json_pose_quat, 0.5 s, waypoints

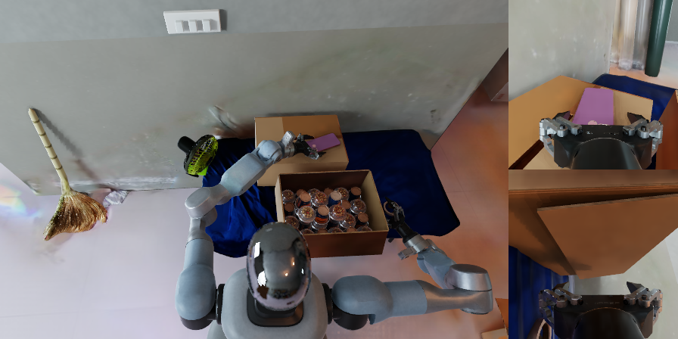R 468 -503 113, 88 47 2, 0 -4 100, 103. L 720 -249 208, 44 -80 -40, -87 -48 1, 104. Camera -171 47 1320, 56 0 -83, -1 -100 -1
{"right": {"position": [0.468, -0.503, 0.113], "rotation": [0.356, 0.375, 0.592, 0.618], "gripper": 0.103}, "left": {"position": [0.720, -0.249, 0.208], "rotation": [0.281, 0.722, -0.423, 0.470], "gripper": 0.104}}

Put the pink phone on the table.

{"right": {"rotation": [0.355, 0.375, 0.592, 0.618], "gripper": 0.104}, "left": {"position": [0.732, -0.261, 0.199], "rotation": [0.277, 0.723, -0.426, 0.468], "gripper": 0.062}}
